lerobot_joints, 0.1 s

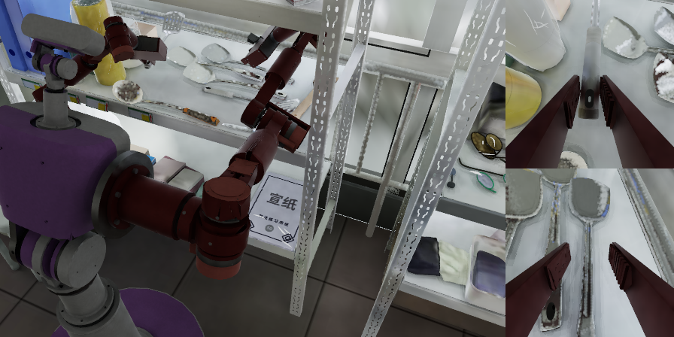R joints 3 97 110 -31 23 86 -90, 870 -75 54, 24 67 -70, 97 -12 21, 44. L joints -1 92 -40 -92 -16 120 -65, 684 198 74, 61 18 -77, 28 -96 0, 21. Base. Head 0 46. Camera -346 -618 867, 64 28 -71, 40 -92 0
{"right_j1.pos": 3.4, "right_j2.pos": 96.5, "right_j3.pos": 109.7, "right_j4.pos": -31.3, "right_j5.pos": 22.8, "right_j6.pos": 86.5, "right_j7.pos": -89.9, "right_grip.pos": 47, "left_j1.pos": -1.1, "left_j2.pos": 92.5, "left_j3.pos": -39.8, "left_j4.pos": -91.6, "left_j5.pos": -15.6, "left_j6.pos": 120.0, "left_j7.pos": -65.4, "left_grip.pos": 22, "forward.pos": 0.0, "left.pos": 0.0, "turn_left.pos": 0.0, "pan.pos": 0.0, "tilt.pos": 45.7}

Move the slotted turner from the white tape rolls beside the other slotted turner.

{"right_j1.pos": 3.4, "right_j2.pos": 96.5, "right_j3.pos": 109.7, "right_j4.pos": -31.3, "right_j5.pos": 22.8, "right_j6.pos": 86.5, "right_j7.pos": -89.9, "right_grip.pos": 48, "left_j1.pos": -1.1, "left_j2.pos": 92.5, "left_j3.pos": -39.9, "left_j4.pos": -92.1, "left_j5.pos": -16.1, "left_j6.pos": 120.0, "left_j7.pos": -64.8, "left_grip.pos": 0, "forward.pos": 0.0, "left.pos": 0.0, "turn_left.pos": 0.0, "pan.pos": 0.0, "tilt.pos": 45.6}
